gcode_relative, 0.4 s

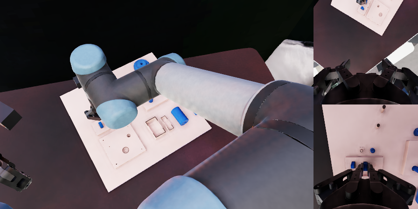R 526 68 44, 0 0 -100, 32 -95 0, 11. L 328 248 289, -3 0 -100, -68 -74 2, 85. Camera 154 2 753, 47 -11 -88, -23 -97 0

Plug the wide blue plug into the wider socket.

T1 G91 G1 X0.0 Y0.1 Z-3.3 A0.0 B0.0 C0.0 S0.2
